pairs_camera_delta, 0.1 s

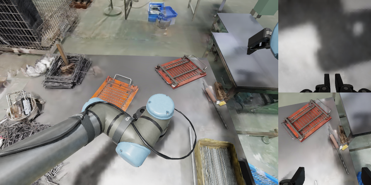R 394 -121 443, 11 15 98, 97 20 -14, 88. L 59 220 628, 0 58 81, 80 -48 35, 12. Camera 768, 0 -60 -80

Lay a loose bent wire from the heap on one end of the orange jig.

R: position x=+0 y=+0 z=+0 rotation rx=+0.0 ry=+0.1 rz=+0.1 | L: position x=-77 y=-17 z=+19 rotation rx=-0.5 ry=-6.2 rz=-8.5 grip=+1
